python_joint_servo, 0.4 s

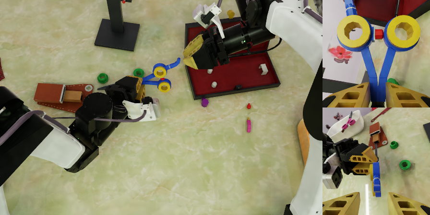R joints 10 122 99 -62 -63 -56, 393 -88 151, -11 89 -45, 90 -11 -43, 29. L joints -41 113 32 68 -7 63, 362 30 75, 82 -52 -23, -40 -25 -88, 16. Camera 2 3 707, 42 -4 -91, -2 -100 4
right.servo_j([0.176, 2.138, 1.732, -1.075, -1.105, -0.972])
right.gripper.move(0.029)
left.servo_j([-0.720, 1.968, 0.551, 1.195, -0.124, 1.102])
left.gripper.move(0.016)

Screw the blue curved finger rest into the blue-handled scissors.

right.servo_j([0.174, 2.153, 1.733, -1.084, -1.102, -0.971])
right.gripper.move(0.030)
left.gripper.move(0.000)
